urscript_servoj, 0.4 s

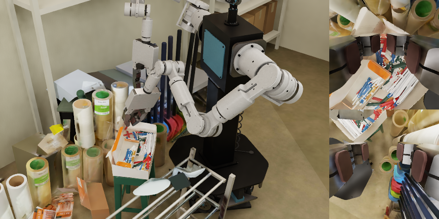R joints 26 60 -14 -105 106 78 45, 373 -249 655, 12 7 -99, 43 -90 -1, 71. L joints -126 -110 165 -88 -18 92 -3, 482 -142 532, 28 -35 -89, -96 -15 -24, 22. Camera 862 1478 1755, -28 -78 -56, -94 34 0
servoj([0.4534, 1.0556, -0.2403, -1.8304, 1.8516, 1.3673, 0.7882]) # right
rq_move(75) # right
servoj([-2.2059, -1.9267, 2.8795, -1.5399, -0.3132, 1.5983, -0.0448]) # left
rq_move(201) # left

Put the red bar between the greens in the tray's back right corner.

servoj([0.4507, 1.0599, -0.2371, -1.8302, 1.8498, 1.3622, 0.7833]) # right
rq_move(77) # right
servoj([-2.1761, -1.9037, 2.8838, -1.5363, -0.2891, 1.5629, 0.0832]) # left
rq_move(202) # left
